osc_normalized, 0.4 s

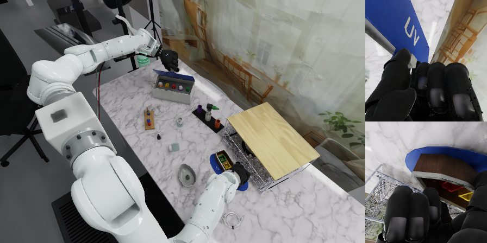R 467 -292 30, 11 39 -91, -97 25 -1, 56, tips -15 -104 198, 10 -167 200, 11 -119 114, 15 -111 103, 21 -115 96. L 572 349 214, 12 6 -99, 76 -64 5, 16, tips -20 142 198, -18 159 198, -11 118 119, -7 114 105, 2 117 92. Camera 42 -428 964, 37 47 -80, 79 -61 0

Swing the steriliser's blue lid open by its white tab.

[0.000, 0.000, 0.000, 0.000, 0.000, 0.000, 0.73, 0.000, 0.000, 0.000, 0.000, 0.000, 0.000, 0.000, 0.000, 0.000, 0.000, 0.000, 0.000, 0.000, 0.000, 0.000, 0.185, 0.140, 0.077, -0.007, -0.019, 0.047, 0.74, 0.000, 0.000, 0.000, 0.000, 0.000, 0.000, 0.000, 0.000, 0.000, 0.000, 0.000, 0.000, 0.000, 0.000, 0.000]
